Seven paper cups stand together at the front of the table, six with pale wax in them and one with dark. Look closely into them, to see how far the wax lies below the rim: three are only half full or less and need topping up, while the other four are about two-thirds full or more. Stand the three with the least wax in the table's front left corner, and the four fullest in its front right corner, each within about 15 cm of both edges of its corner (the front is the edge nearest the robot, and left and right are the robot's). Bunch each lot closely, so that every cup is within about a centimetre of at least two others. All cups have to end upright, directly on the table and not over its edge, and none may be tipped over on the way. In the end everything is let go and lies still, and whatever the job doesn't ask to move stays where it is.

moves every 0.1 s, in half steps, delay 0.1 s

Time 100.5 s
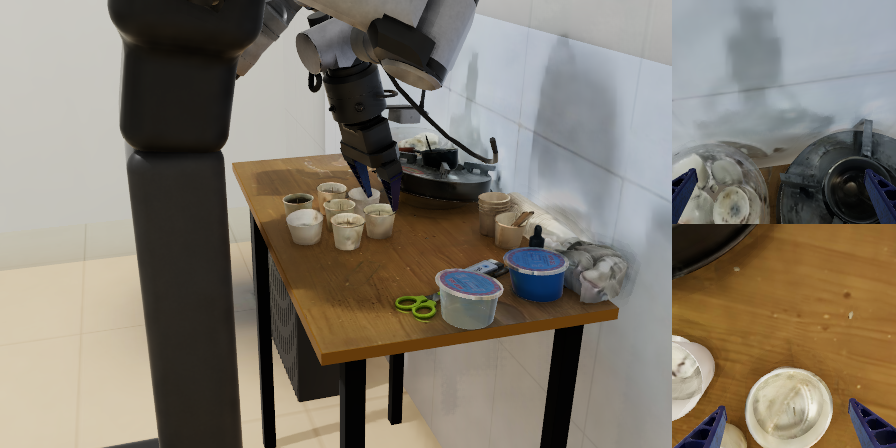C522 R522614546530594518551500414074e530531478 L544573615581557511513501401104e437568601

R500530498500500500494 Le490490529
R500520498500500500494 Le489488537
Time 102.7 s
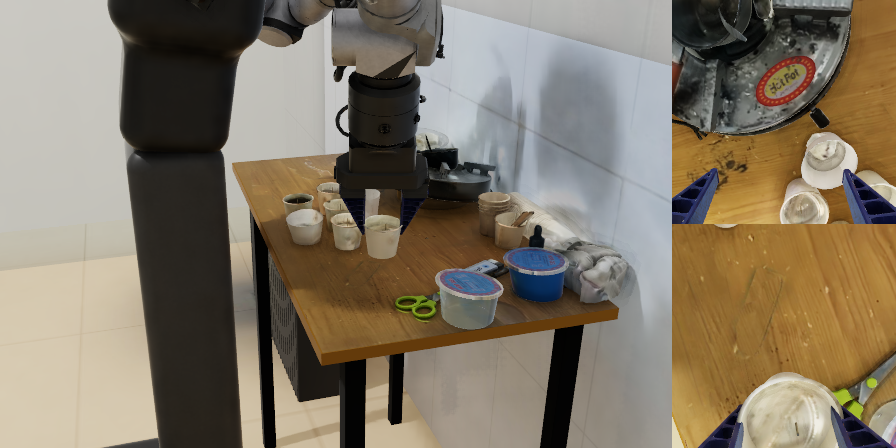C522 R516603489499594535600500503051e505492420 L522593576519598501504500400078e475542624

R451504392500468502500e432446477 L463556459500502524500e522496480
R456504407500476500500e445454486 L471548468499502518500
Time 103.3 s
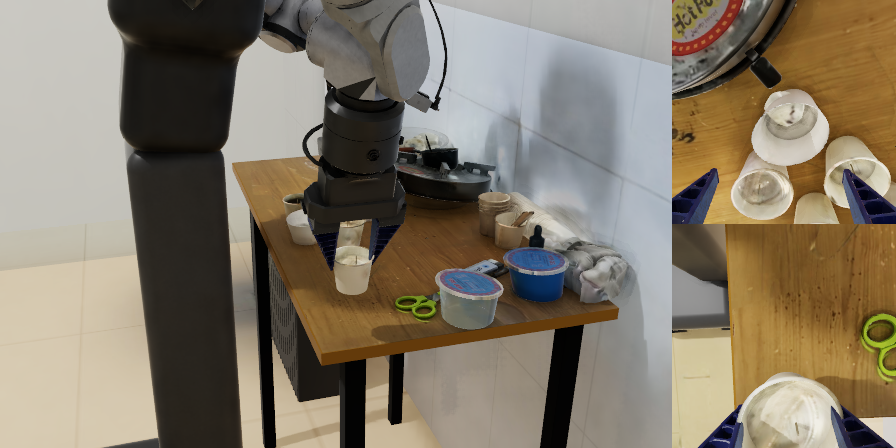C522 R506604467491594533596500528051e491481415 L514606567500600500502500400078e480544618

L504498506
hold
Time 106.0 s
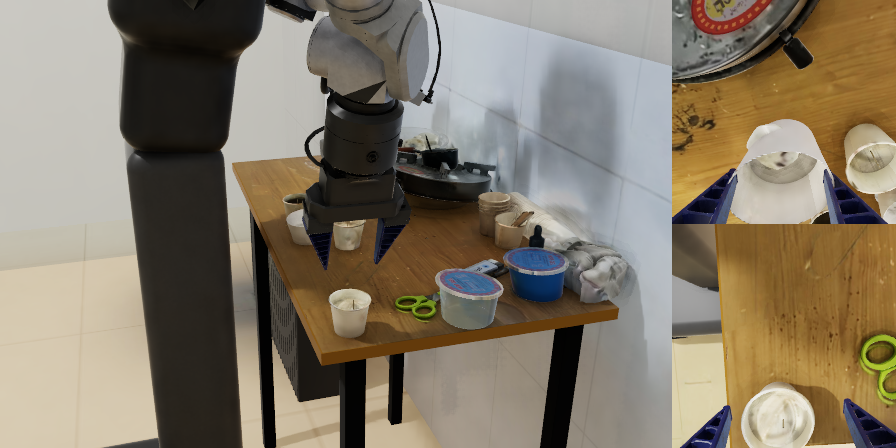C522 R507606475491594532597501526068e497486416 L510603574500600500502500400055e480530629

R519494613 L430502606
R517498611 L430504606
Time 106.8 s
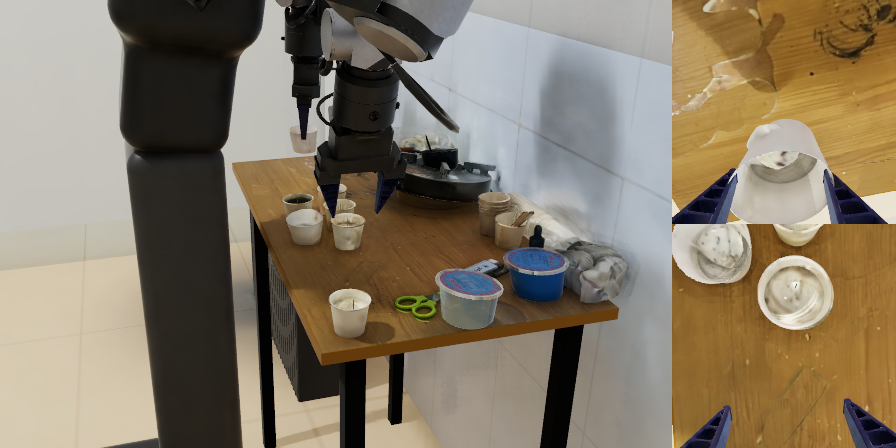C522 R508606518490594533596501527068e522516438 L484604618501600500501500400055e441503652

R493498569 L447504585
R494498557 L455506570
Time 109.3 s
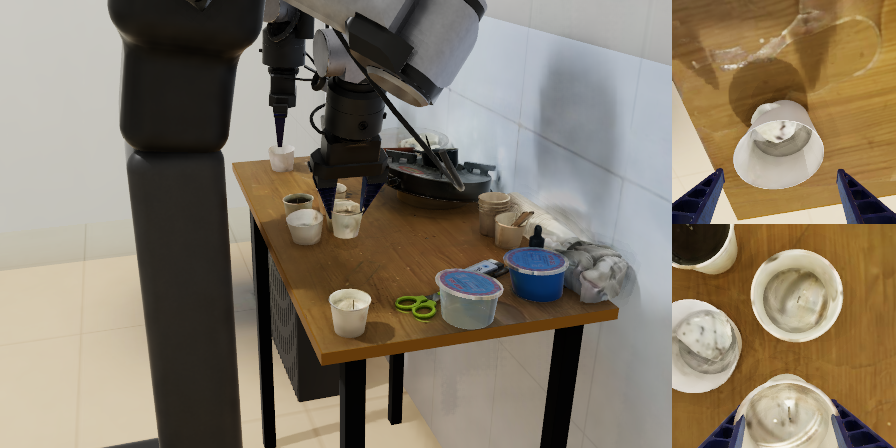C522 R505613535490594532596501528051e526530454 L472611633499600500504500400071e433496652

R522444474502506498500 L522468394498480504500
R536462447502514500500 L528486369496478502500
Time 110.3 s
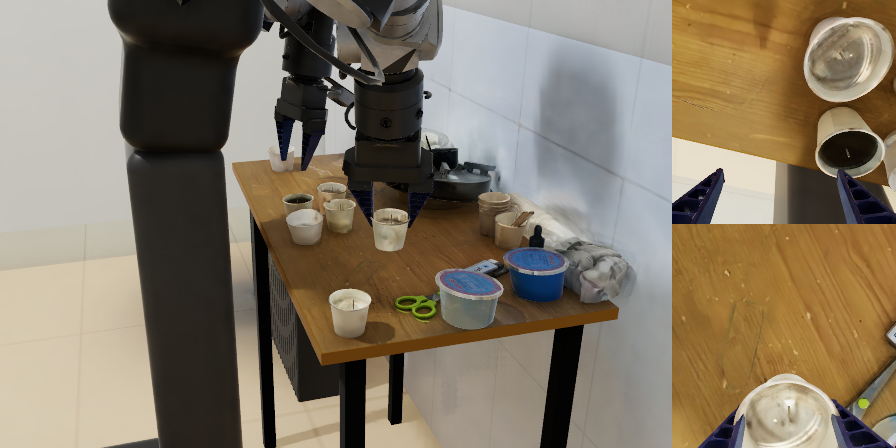C522 R521604496506594534599500484051e507503420 L483606569489599491557499418071e465538634

R493504410498522500500 L525502380498474504500e577528414
R490502429500516500500 L520502400498482502500e569506428
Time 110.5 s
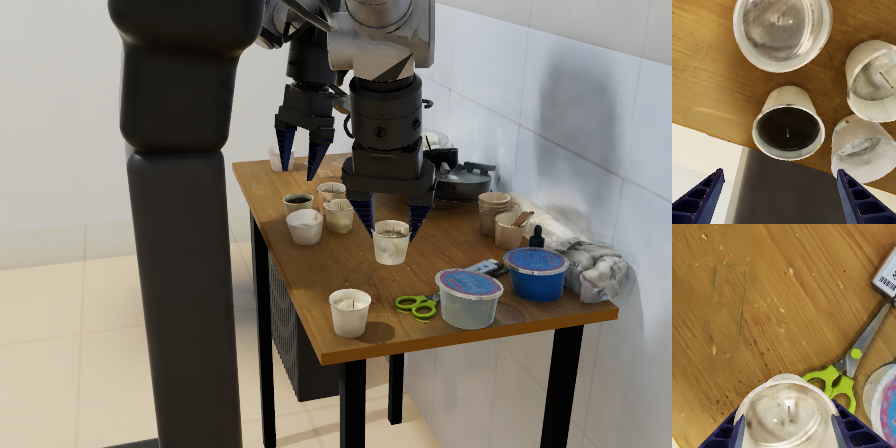C522 R521604486509594533597500475051e501495416 L485606556488599489565499424071e472544625

R489504437500512502500 L518502418498488502500
R493502456500508500500 L510502445500492502500
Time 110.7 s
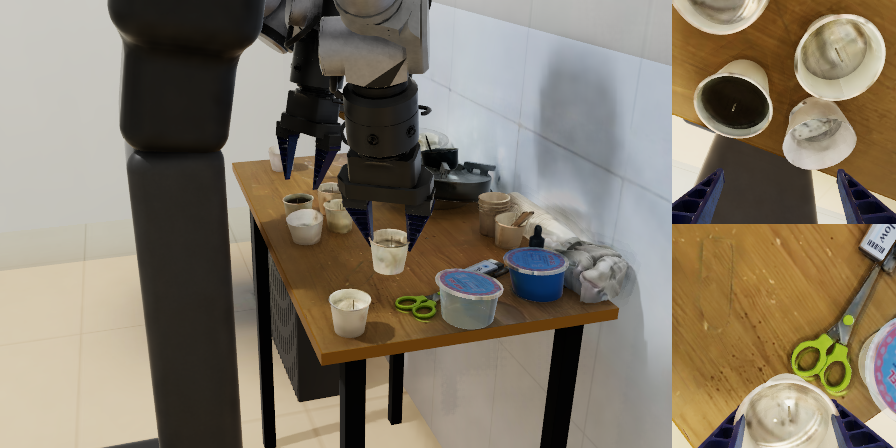C522 R520604480510594533595500470051e497490415 L487606546488599488570499428071e479545618

R495502468 L509502463
R497500486 L507502483e523482490
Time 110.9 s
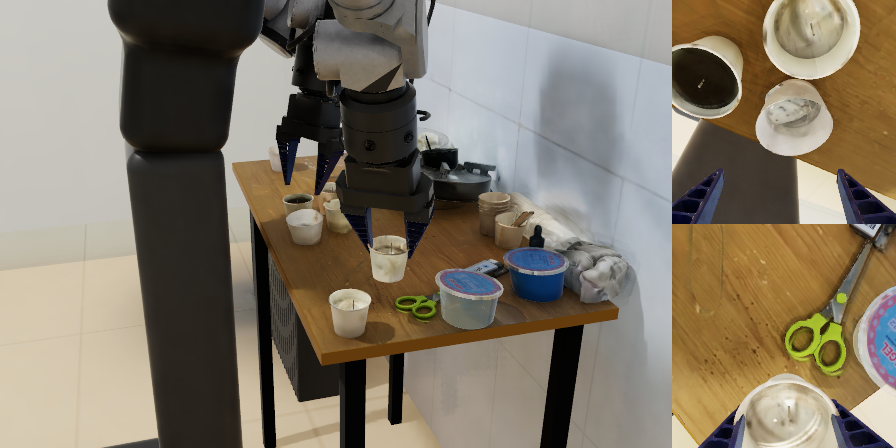C522 R520604476511594533595500468051e496487415 L487606541487598487571500430071e481545613

R500500494 L504502496e518480503
L502500504
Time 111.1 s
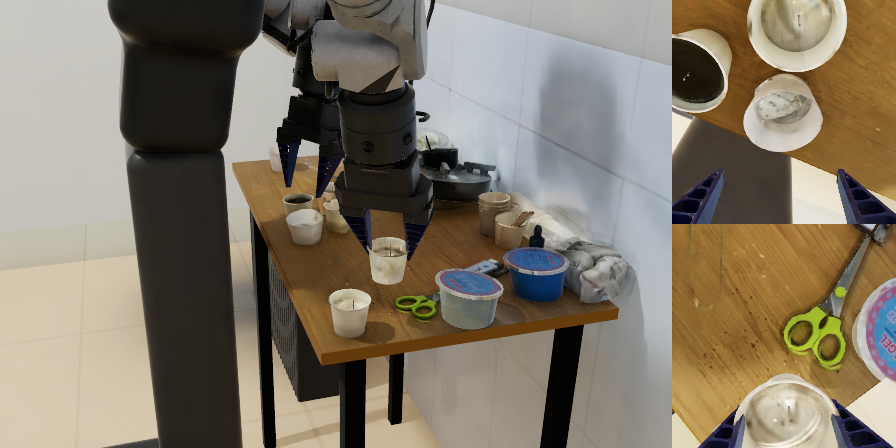C522 R520604475511594533595500468051e495486415 L488606539488598487571500430071e483544612

hold
hold
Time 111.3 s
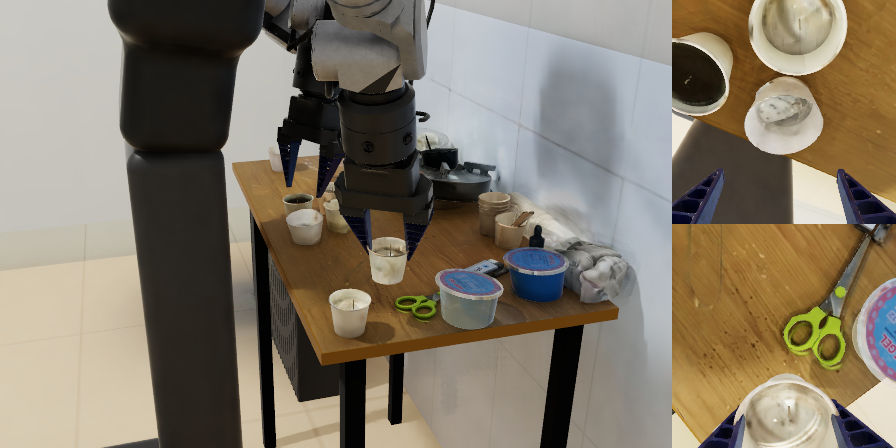C522 R520604475511594533595500468051e495486415 L488606539488599488571500430071e484543612

hold
R500516498 L500514500
R500530500 L502528500
R498546500 L502544500
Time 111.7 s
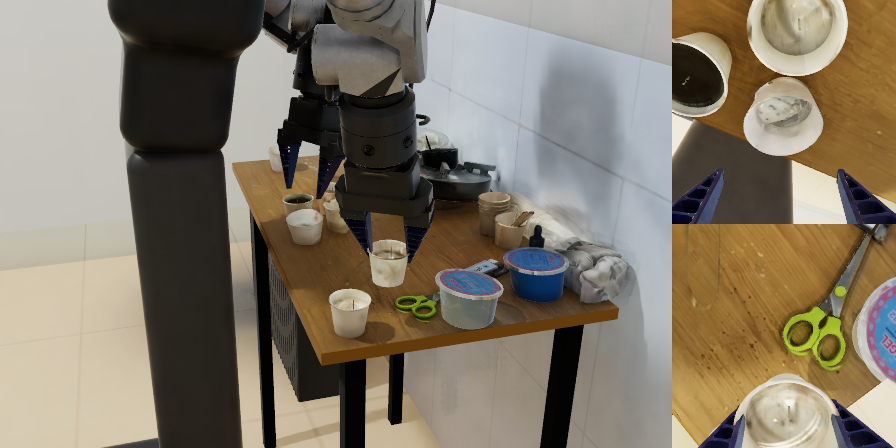C522 R520606475511594533595500468051e496488415 L488608539488598488571500430071e484544612

R498554498 L500550500e492508501
R498552496 L498548500e492506501
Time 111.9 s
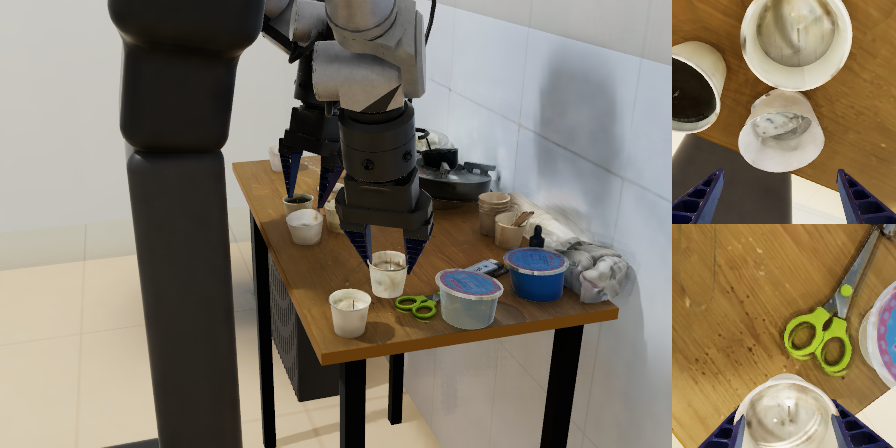C522 R520611475512594533595500468051e497492415 L488612539488598487571500430071e483545612

R498546496 L502542502
R500532498 L502530502500498500494
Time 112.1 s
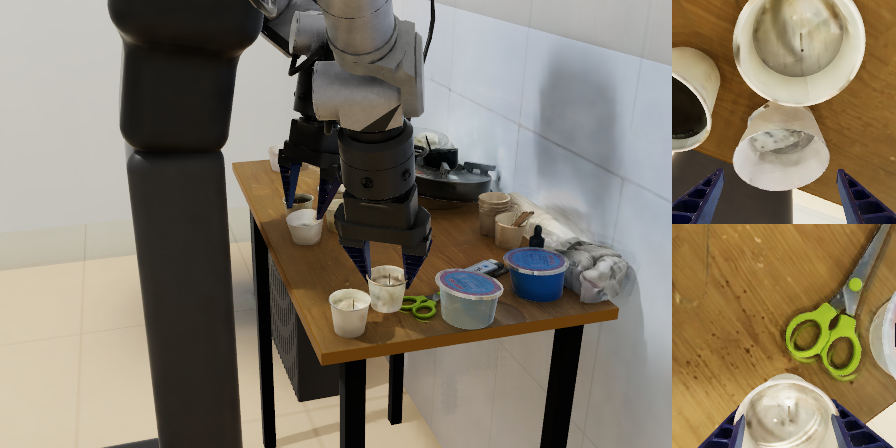C522 R520616475511594533595500468051e498497415 L488617539488598488571500430071e482545612

R500520498 L498520500500498500494
R500510498498500500518 L500510500500498500488
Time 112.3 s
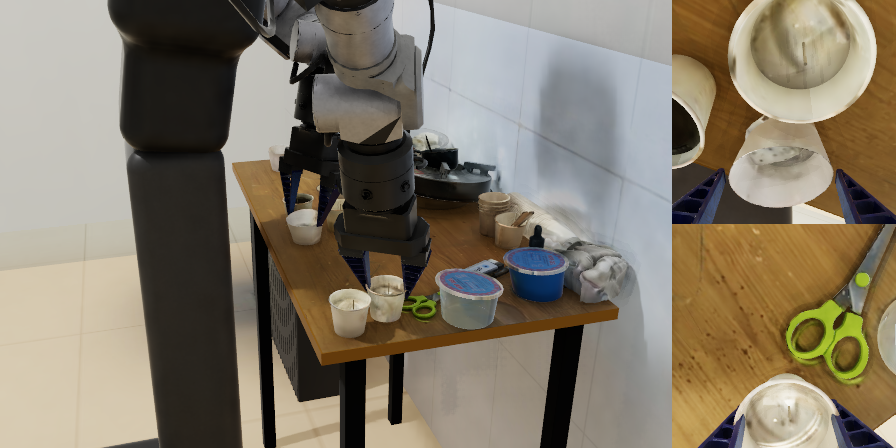C522 R519619475511594533595500468051e498500415 L488619539488598487572500430068e481546612

R498506498498500500518 L500504500500500500488
R500500500500500500512 L502500498500500500488
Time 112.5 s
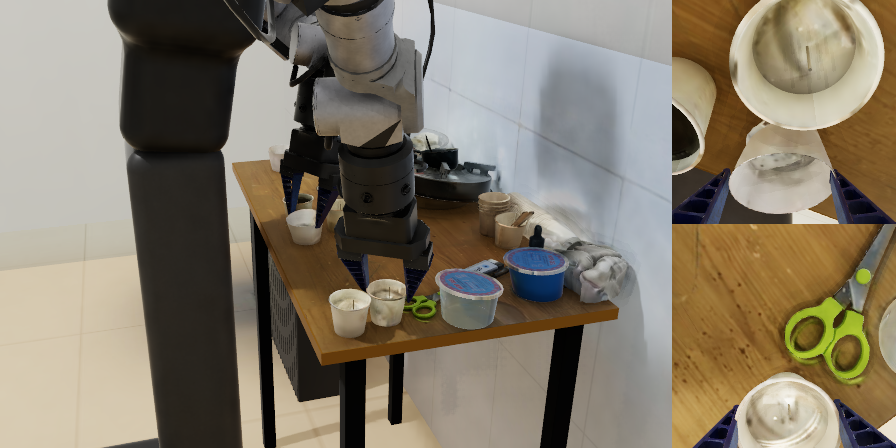C522 R519620474511594532595500468056e498500415 L488620539488598488572500431062e481547612

L502498498500500500488
R500480500 L500482498500500500494
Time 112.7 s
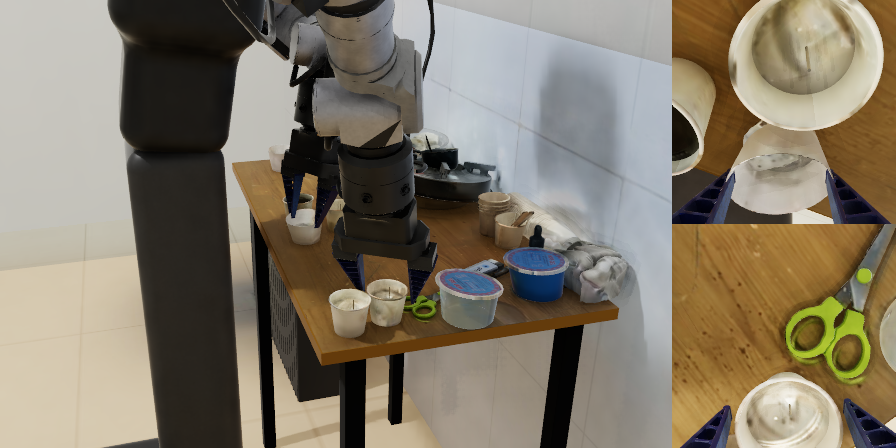C522 R519620474511594532595500468068e498501415 L488620539488598487572500431057e481547612

R500460502 L500466500500500500494
R505440516 L502444500500500498494
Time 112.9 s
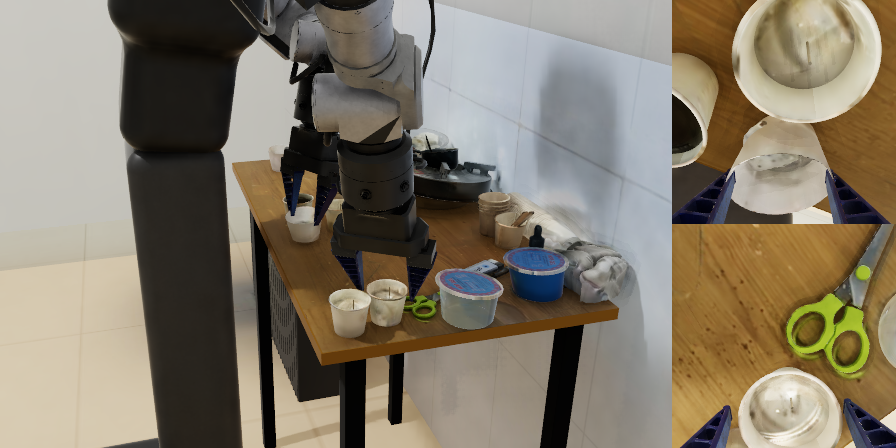C522 R519617474511594532595500467068e498498415 L488618539487598488572501431057e482546612

R508432525 L502430502500500498504
R513444563504496498500 L496436522498504498500
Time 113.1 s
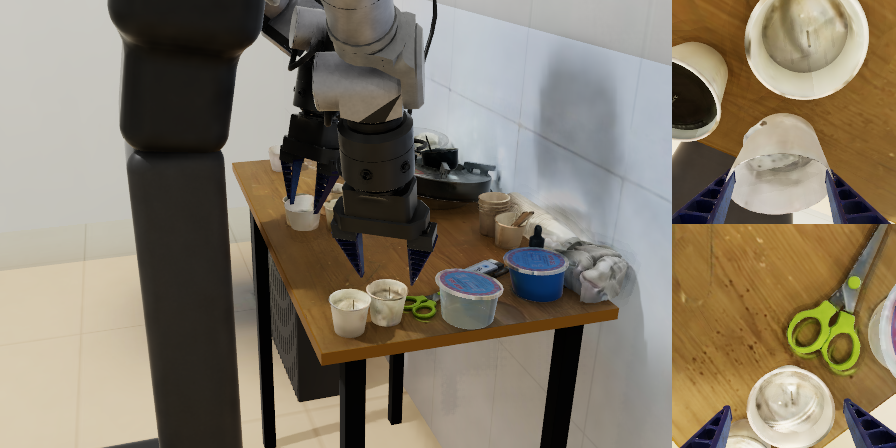C522 R519613475511594532594500467068e497494415 L488614539487598488573501431057e483545612

R518460597506494498500 L490448545500508498500
R518478625508490497500 L478470578500514500500e480456572
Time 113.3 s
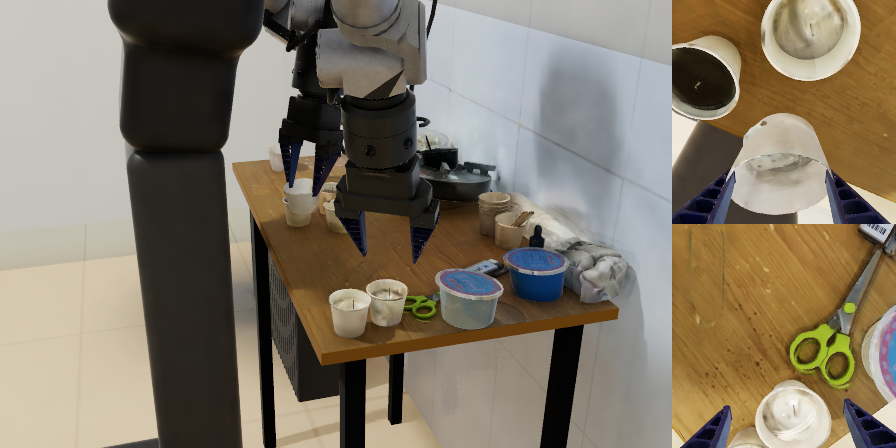C522 R520606482511594533595500468068e499494416 L487606542487598488571500430057e483541616

R518492631506490498500 L472486597500518498500e459450590
R511496634508490497500 L467498611502520498500
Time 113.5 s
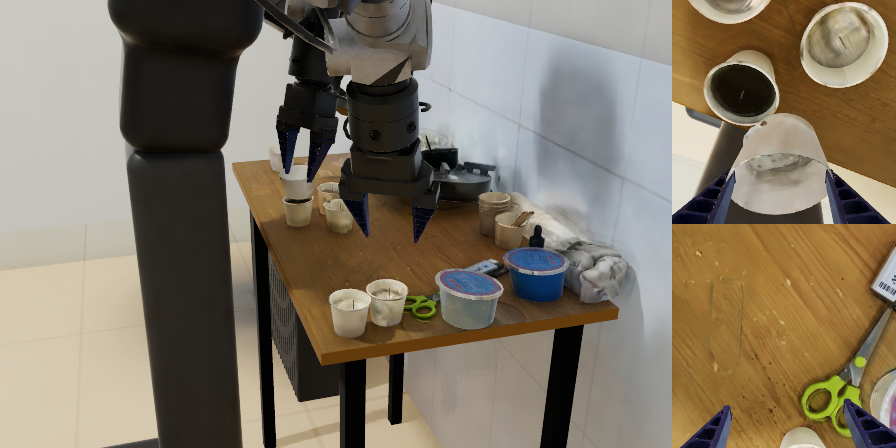C522 R522605495510593535596501471068e504503419 L485603551487598488567500426057e480537624

R508496632510490497500e549610564 L458502608500526502500
R498498631508488497505e542606575 L461502611500526502500
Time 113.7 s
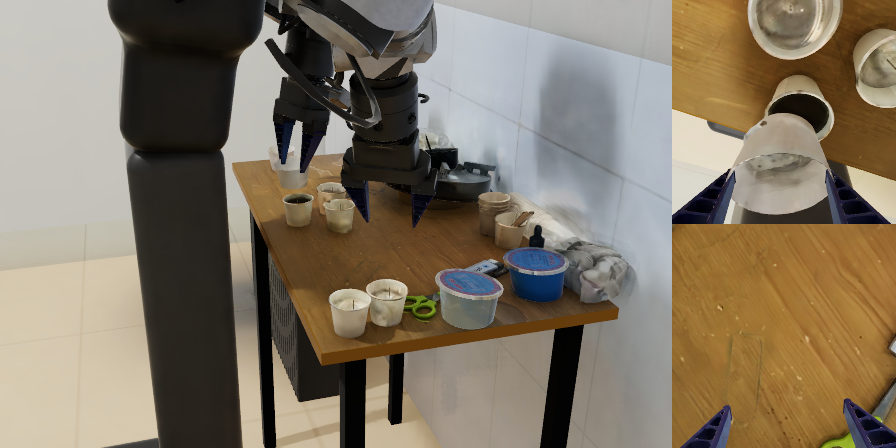C522 R522605508509592538597501475068e510514425 L481603563487599490560500420057e474531633

R490498629508488497505 L463502611500526500500
R478498628510488497500 L461504611500526500500
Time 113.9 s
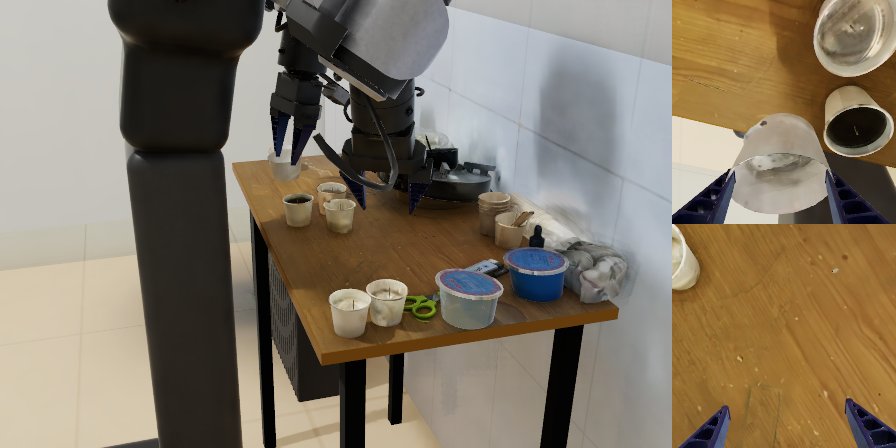C522 R521605522507591540598501479071e515525433 L477603575485599491551500414057e466525641

R468502623508488497500 L461504611500526502500e405440548
R455502618508490497500 L463504611500526502500e409436537
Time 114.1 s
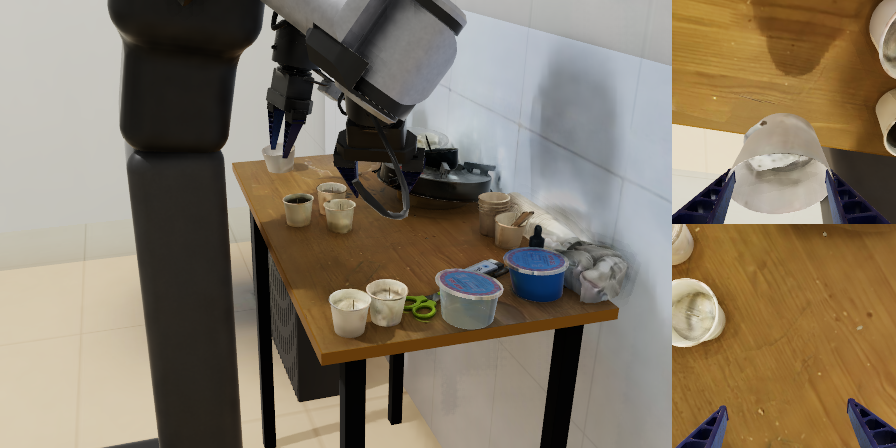C522 R518605535506590544599501483073e518533443 L474604587485599493542500409057e457518647

R449500616508490497500e502568606 L463504611500524500500
R442502607506490500500e492560603 L464504607500518500500
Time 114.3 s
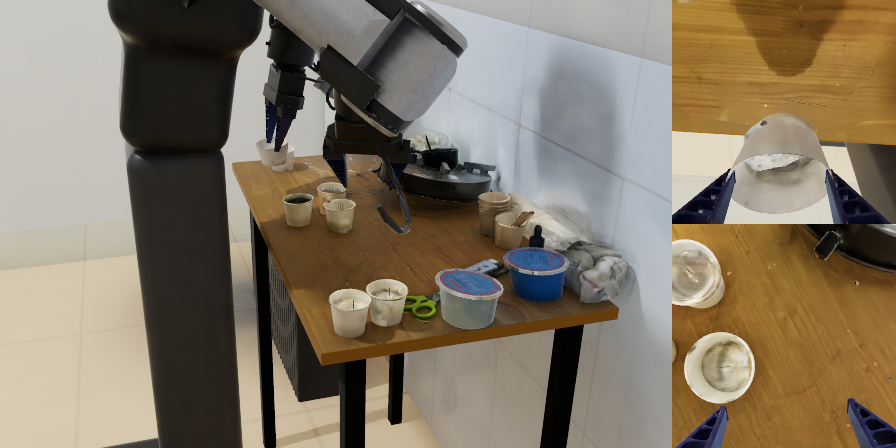C522 R515605544506589546599500486073e520538451 L471604595484598494534500406057e450513650

R442502599504492500500 L466502599500516502500
R452502580 L474502580502512502500
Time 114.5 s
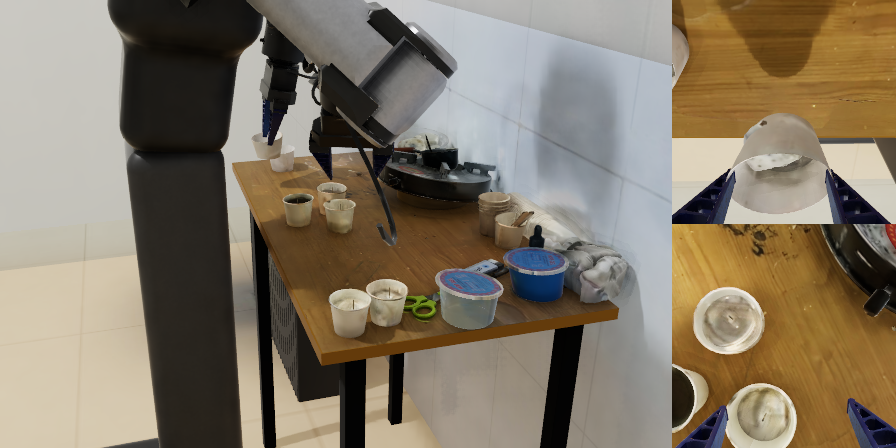C522 R507605558504587549600501490073e519545464 L467604609483598495525499403057e441503652

R459502565502496498500 L477504566502506500500
R473502542 L481504544
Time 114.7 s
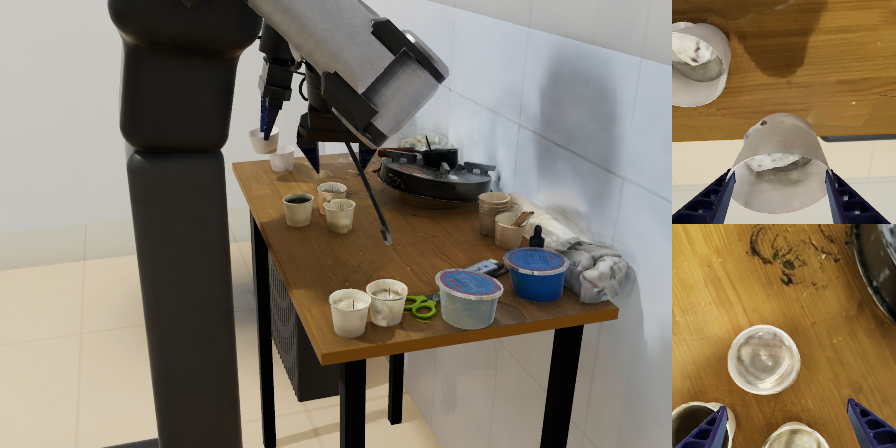C522 R502605566503587549600501492073e518548473 L464604616483599496520500402057e437498652

R480500528 L485502533500502502500
R495500514 L493502515
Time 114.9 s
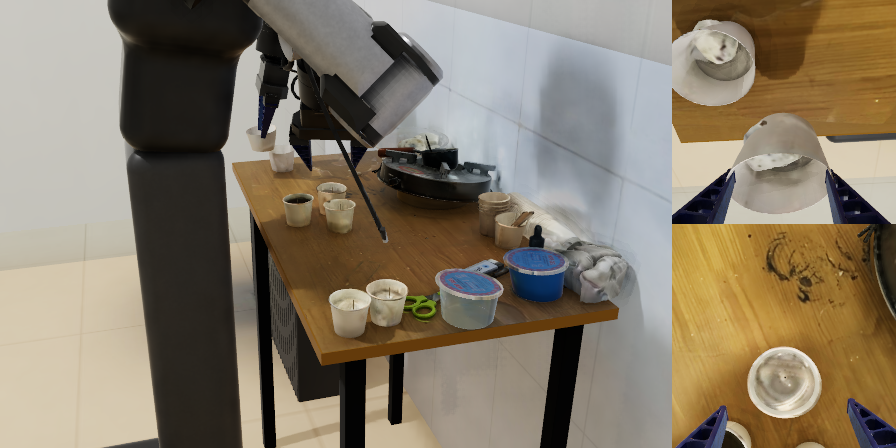C522 R499606570503587550600500493073e517549477 L463605621483599496519500402057e435495652

R500500506 L496502506
hold
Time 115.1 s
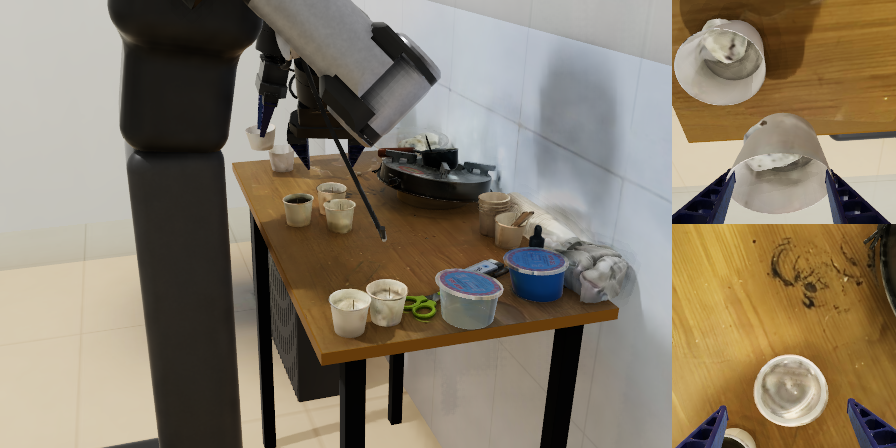C522 R499606571503587549600500493073e517549479 L463605622483598497519500402057e435495652

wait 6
R501514508 L500514500
R501526516 L498530500
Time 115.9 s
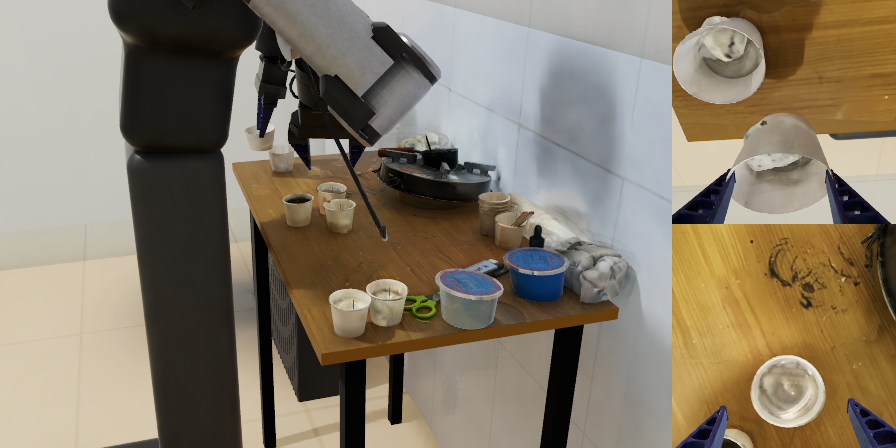C522 R499606571504587550600500493073e516550479 L462605622483598496519500402057e435495652

R501542516 L498546500
R501550512 L498554502
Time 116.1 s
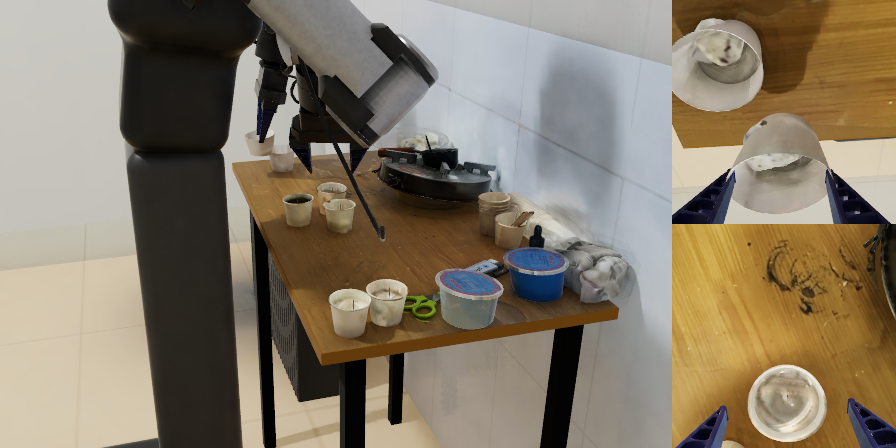C522 R500609573504587550600499493073e516550480 L462609622483598496519500402057e435498652

R500550504 L498550502
R498544500 L500544502
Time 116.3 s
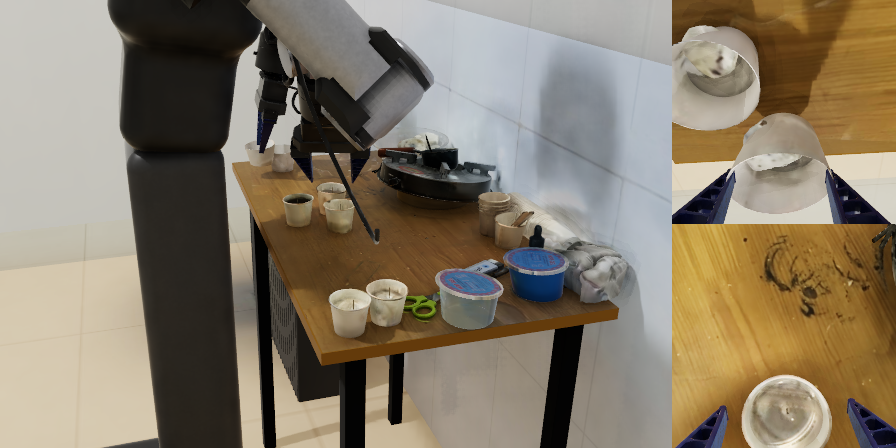C522 R500614574504587550600499493073e514551480 L462614622483598496519500402057e436502652

R498530498500500502494 L502532500
R496520498500498502494 L500520500
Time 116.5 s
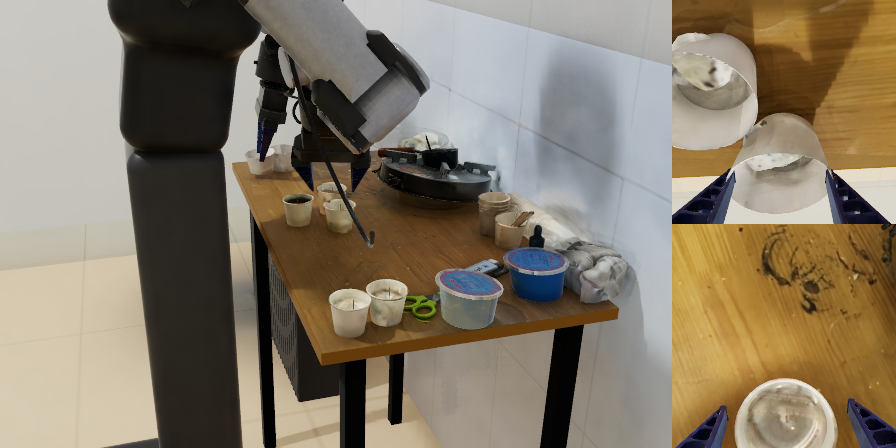C522 R500618574504587550600500493072e513552480 L462618622483598496519500402057e437505652

R498510498500500500488 L500510502502500500516
R498504496500500500488 L502504502502500500516
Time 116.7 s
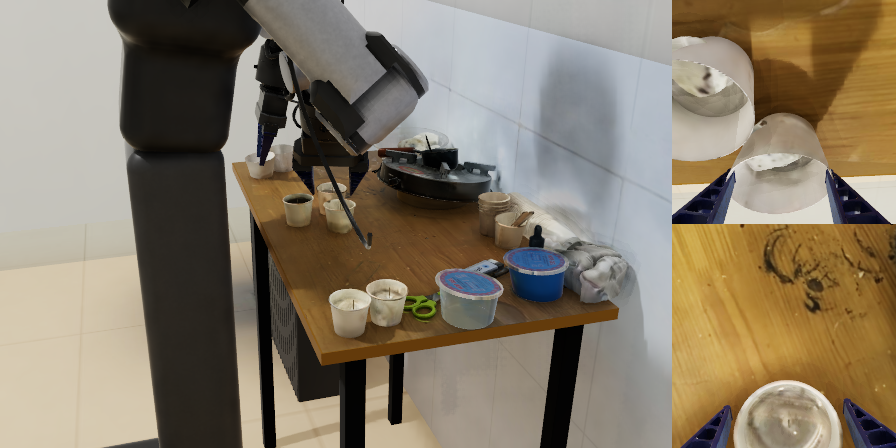C522 R500619575504587550600500493066e513553480 L462620622483598496519500402059e437507652

R498500498500500502488 L502500502500500500511
R498498498500500502488
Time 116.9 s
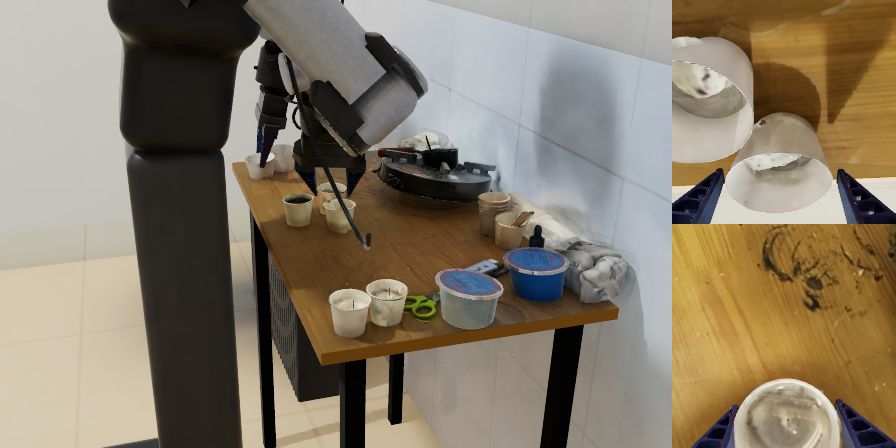C522 R500619574504587550600500493058e513553480 L462620622482598496519500402071e437507652

R500480500500500500488 L502484500
R500460500500500500490 L502468500
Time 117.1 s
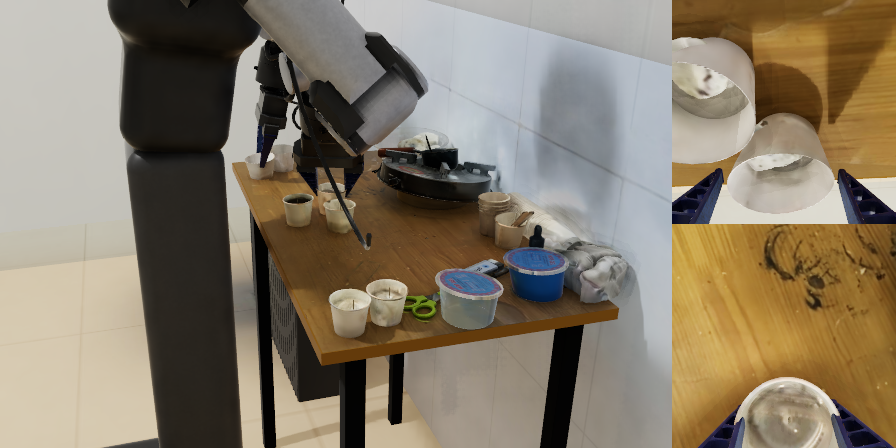C522 R500619574503587550600500493051e513553479 L461620622482598496519500402072e437506652

R502436500500500500494 L508448497500502498500
R504422498500500500494 L511436493
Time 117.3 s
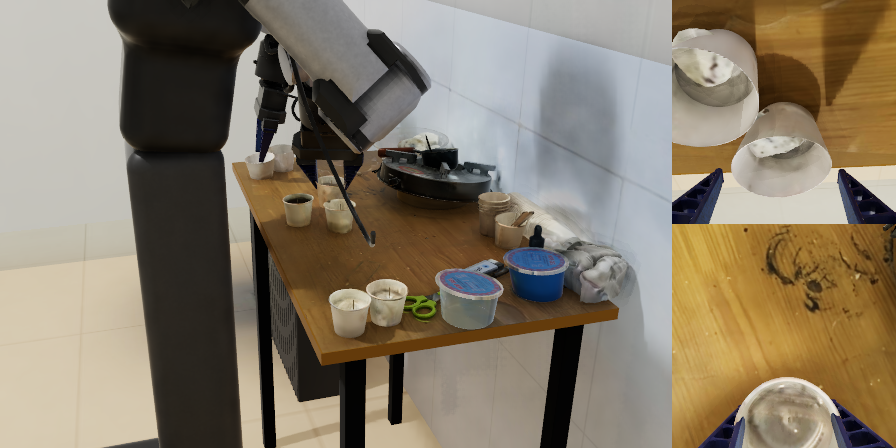C522 R500614574503587549600500493051e514551480 L461616622482598496520500402072e437503652

R520432472502498500494 L532444473500510494500
R534450445502496500504 L549454456499516490500
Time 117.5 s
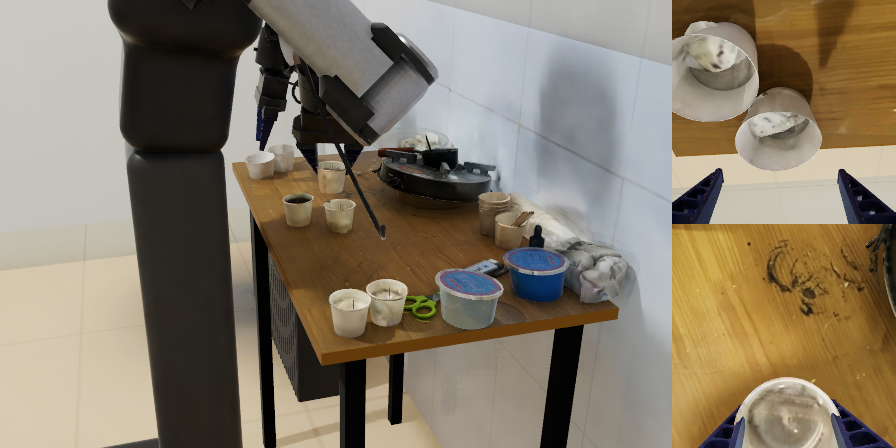C522 R500607572503587549600500493051e517549479 L463610621483598496518500402072e436500652

R547476412500494500500 L567472432497522484500
R550488396502490500500 L576486422497526482500
